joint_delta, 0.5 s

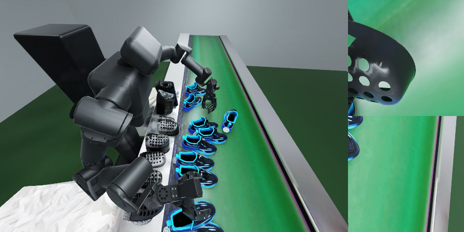R joints 25 -11 -32 -155 -3 72 43, 370 -328 209, 77 23 -59, 26 -96 -4, 108. L joints -71 64 -95 -82 174 17 52, 455 338 53, 9 -24 -97, 83 -51 20, 81. Camera 242 -412 782, -9 65 -75, 99 13 0

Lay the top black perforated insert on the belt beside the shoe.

L589408603667475534491489
